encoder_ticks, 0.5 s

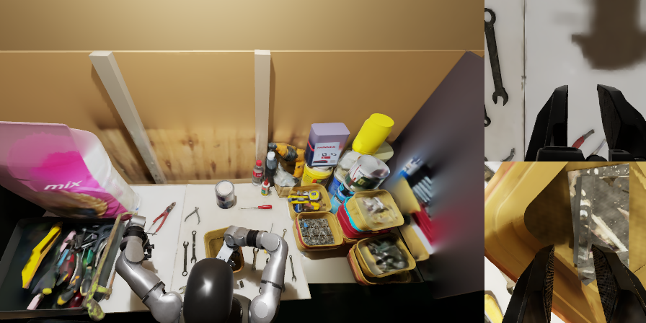R joints -105 -36 105 -1 22 3 59, 232 -21 87, -15 7 -99, 47 88 -1, 27. L joints -115 73 -133 38 85 -83 35, 206 336 132, -18 -4 -98, -18 98 -1, 22. Camera -50 -61 1051, 66 0 -75, 3 -100 2
858,1635,3247,2038,2301,2086,2717,27,744,2883,531,2482,3010,1104,2444,22

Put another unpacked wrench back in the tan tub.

855,1629,3243,2032,2303,2081,2718,28,744,2883,531,2482,3010,1104,2444,21
